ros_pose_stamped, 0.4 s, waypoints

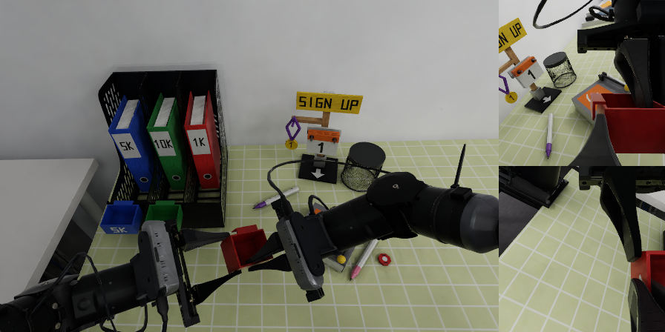R 200 33 170, -10 83 -55, 90 31 31, 4. L 206 78 187, 39 -89 -24, -90 -31 -30, 49. Camera 23 24 591, 67 4 -74, 0 -100 -5
right_pose: {position: {x: 0.2002, y: 0.0331, z: 0.1703}, orientation: {x: -0.452, y: -0.755, z: -0.377, w: 0.291}}
right_gripper: {position: 0.0045}
left_pose: {position: {x: 0.2058, y: 0.0779, z: 0.1866}, orientation: {x: 0.584, y: -0.530, z: 0.562, w: 0.250}}
left_gripper: {position: 0.0495}

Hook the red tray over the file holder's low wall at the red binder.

right_pose: {position: {x: 0.2004, y: 0.0333, z: 0.1703}, orientation: {x: -0.451, y: -0.755, z: -0.378, w: 0.290}}
right_gripper: {position: 0.0000}
left_pose: {position: {x: 0.2059, y: 0.0780, z: 0.1865}, orientation: {x: 0.582, y: -0.532, z: 0.563, w: 0.248}}
left_gripper: {position: 0.0405}
